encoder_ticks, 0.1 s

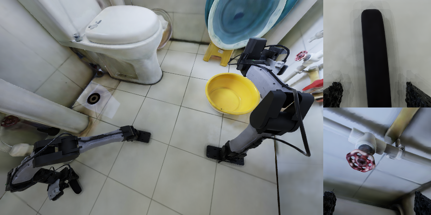R joints 3 106 88 -7 75 91, 457 -424 306, 27 -96 -11, -41 -1 -91, 80. L joints 131 141 120 -75 -24 -106, -345 576 29, -23 -35 -91, -82 57 -1, 64. Camera -82 5 734, 40 19 -90, 22 -97 -10
2079,3257,3044,1972,2905,3086,80,3533,3656,3411,1191,1780,840,64

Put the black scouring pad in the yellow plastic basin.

2079,3257,3044,1972,2905,3086,80,3538,3660,3407,1201,1777,842,65
